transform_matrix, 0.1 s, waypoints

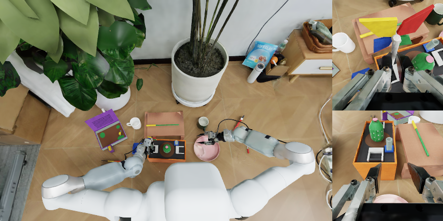R 381 -157 252, 9 84 -53, 100 -10 0, 46. L 372 160 293, 64 -30 -71, -41 -91 1, 8. Camera 44 59 1506, 41 0 -91, -5 -100 -2
right matrix: 0.050 0.995 0.086 0.381 0.532 -0.099 0.841 -0.157 0.845 0.004 -0.534 0.252; gripper: 0.046
left matrix: 0.652 -0.412 0.637 0.372 -0.283 -0.911 -0.299 0.160 0.703 0.014 -0.711 0.293; gripper: 0.008

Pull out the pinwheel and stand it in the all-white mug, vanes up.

right matrix: 0.058 0.994 0.098 0.381 0.530 -0.114 0.840 -0.158 0.846 0.004 -0.533 0.252
left matrix: 0.630 -0.459 0.626 0.412 -0.322 -0.888 -0.327 0.176 0.707 0.004 -0.708 0.295; gripper: 0.000
